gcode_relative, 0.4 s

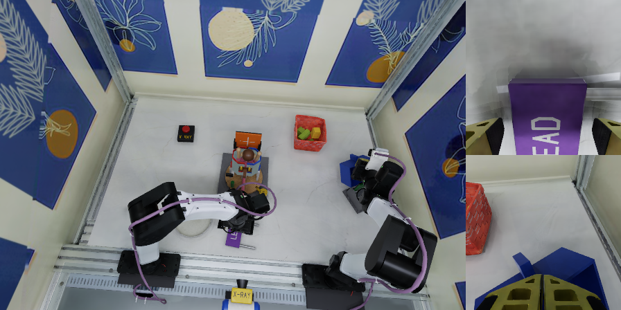R 389 -427 136, 89 -13 -43, -14 -99 0, 0. L 146 25 16, 6 -1 -100, -12 -99 0, 66. Camera -119 40 946, 52 2 -85, 7 -100 2

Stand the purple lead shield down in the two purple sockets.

T1 G91 G1 X-0.5 Y1.3 Z2.7 A0.0 B0.1 C0.3 S0.0
T2 G91 G1 X0.0 Y0.0 Z0.0 A0.0 B0.0 C0.0 S63.0
